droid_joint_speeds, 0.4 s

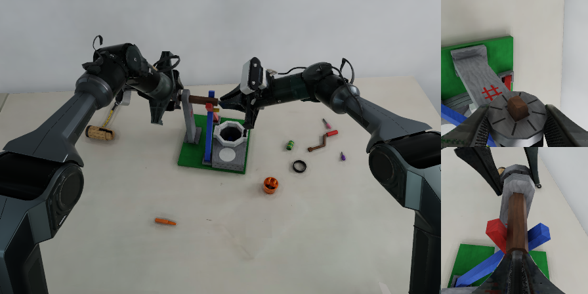R joints 14 130 -103 68 55 -106, 492 -12 183, 24 85 -47, 97 -20 14, 10. L joints -9 124 -109 -18 52 -82, 513 109 186, 42 -33 -85, 85 -18 49, 46. Camera -2 27 714, 56 -3 -83, -5 -100 0

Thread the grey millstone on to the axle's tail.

[0.00, 0.00, 0.00, 0.00, 0.00, 0.00, 1.00, -0.02, 0.00, -0.01, 0.01, 0.00, -0.03, 0.66]
